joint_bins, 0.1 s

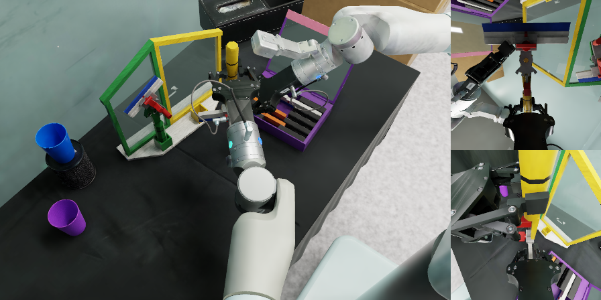R joints 47 41 -57 -102 60 47 -4, 511 -24 157, 52 56 -64, 73 -68 0, 20. L joints -58 45 85 -101 120 20 -16, 531 7 288, 73 -68 9, 68 73 0, 22. Camera 213 419 840, 33 -40 -86, -78 -63 0

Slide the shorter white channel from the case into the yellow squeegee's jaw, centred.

127 130 131 123 132 130 123 75 128 128 128 128 128 128 128 0
